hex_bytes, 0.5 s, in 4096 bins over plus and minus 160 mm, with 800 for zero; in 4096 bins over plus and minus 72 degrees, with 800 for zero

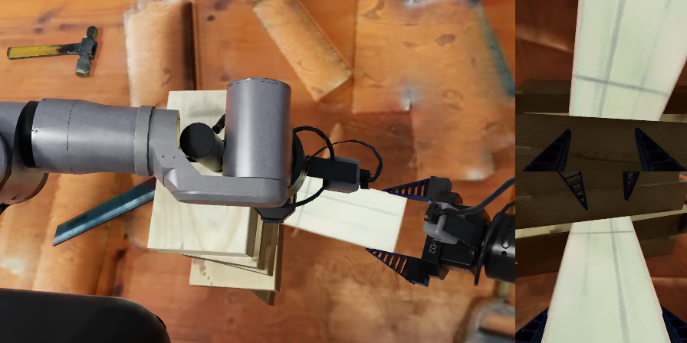R 12 789 151, -91 30 29, 31 1 95, 89. L -129 752 204, -3 99 11, -12 11 -99, 56. Camera 891, -21 94 28, 98 22 0

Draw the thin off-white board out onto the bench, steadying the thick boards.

8037F97E08058047FE8818258037F9800809800778
